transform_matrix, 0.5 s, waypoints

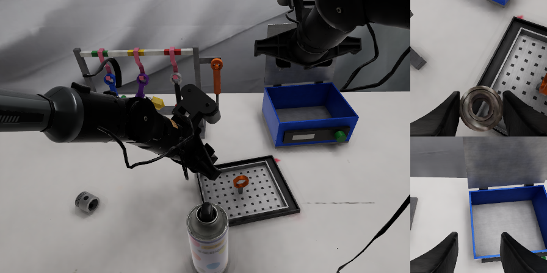R 485 -162 229, 67 -1 -74, -3 -100 -1, 38. L 393 14 90, 48 -41 -77, -75 -65 -13, 40. Camera 16 -12 480, 73 4 -68, 1 -100 -5
right matrix: 0.740 -0.033 0.671 0.485 -0.032 -0.999 -0.014 -0.162 0.672 -0.011 -0.741 0.229; gripper: 0.038
left matrix: 0.448 -0.753 0.482 0.393 -0.644 -0.646 -0.410 0.014 0.620 -0.127 -0.774 0.090; gripper: 0.040

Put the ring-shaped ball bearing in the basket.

right matrix: 0.738 -0.034 0.674 0.485 -0.029 -0.999 -0.018 -0.163 0.674 -0.007 -0.738 0.230
left matrix: 0.338 -0.892 0.299 0.373 -0.681 -0.451 -0.577 -0.056 0.650 -0.009 -0.760 0.090; gripper: 0.029
